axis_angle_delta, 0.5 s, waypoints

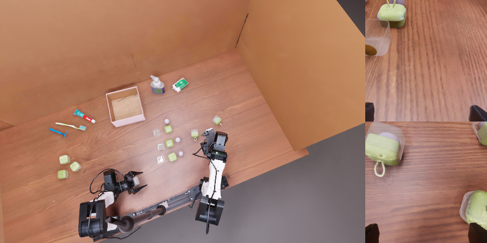R 217 -356 116, 48 -7 -87, -3 -100 7, 64. L 174 55 51, 0 -91 -41, -100 0 1, 69. Camera 3 -113 1429, 28 -11 -95, -37 -93 0

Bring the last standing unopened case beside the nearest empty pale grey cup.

right position: -0.7 -5.9 -0.4; rotation: 0.13 -0.51 -0.85 18.6; gripper: 7.3
left position: 0.0 0.0 0.0; rotation: -0.26 -0.97 -0.02 0.1; gripper: 7.0
